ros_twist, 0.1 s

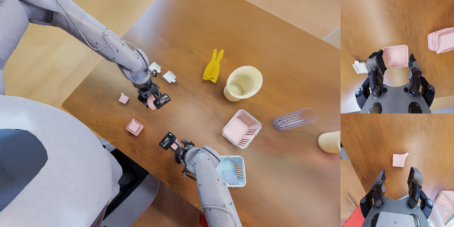R 285 -157 56, -4 34 -94, 99 13 0, 65. L 345 101 77, -2 -34 -94, -100 8 -1, 62. Camera 223 -144 847, 18 18 -97, 73 -68 1

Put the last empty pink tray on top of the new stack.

right_twist: {linear: {x: 0.008, y: 0.005, z: 0.015}, angular: {x: 0.03, y: 0.01, z: -0.01}}
right_gripper: {position: 0.066}
left_twist: {linear: {x: -0.125, y: 0.015, z: 0.018}, angular: {x: 0.02, y: -0.02, z: 0.21}}
left_gripper: {position: 0.048}
